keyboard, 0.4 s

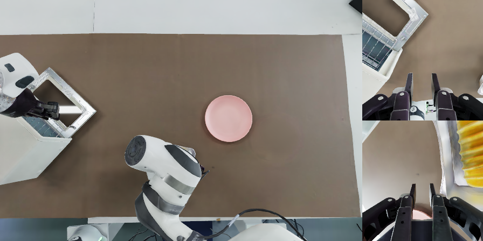R 54 744 -87, 47 86 -20, -79 51 35, 25. L -372 558 75, 0 99 -14, 100 0 -2, 26. Camera 846, 0 99 11, 100 0 0

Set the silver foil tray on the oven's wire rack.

R> d46 r3 w3 e4 L> d38 f20 s20 i1 e1 j2
